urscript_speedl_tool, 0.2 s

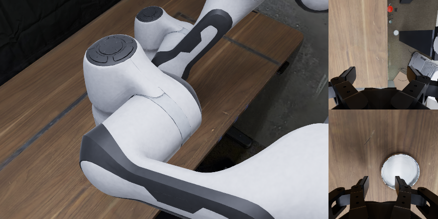R -34 909 717, 0 100 -2, 78 -1 -62, 45. L -71 655 328, -1 100 -2, 77 -1 -64, 85. Camera 976, 0 81 59, 100 0 0

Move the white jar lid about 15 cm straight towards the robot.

speedl(in_tool([0.000, 0.000, -0.002, 0.00, 0.00, 0.00]), a=5) # right
rq_move(120) # right
speedl(in_tool([0.000, 0.000, 0.000, 0.00, 0.00, 0.00]), a=5) # left
rq_move(0) # left
